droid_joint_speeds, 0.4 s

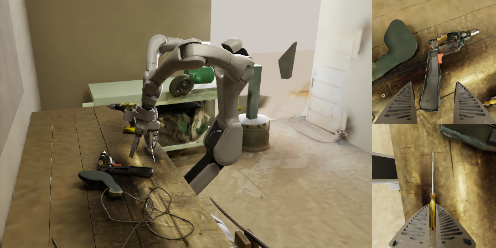R joints 27 -37 -132 -121 75 -54 13, 139 -131 48, 1 4 -100, 100 -6 0, 12. L joints -35 29 134 -112 -156 20 42, 259 50 130, 29 -10 -95, -32 -95 0, 99. Base. Camera 417 1594 829, -25 -91 -34, -96 27 0

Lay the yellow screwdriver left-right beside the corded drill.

[-0.14, 0.08, -0.04, 0.08, -0.11, 0.09, 0.01, 1.00, 0.00, 0.00, 0.00, 0.00, 0.00, 0.00, 0.00, 0.17, 0.000, 0.000, 0.000]
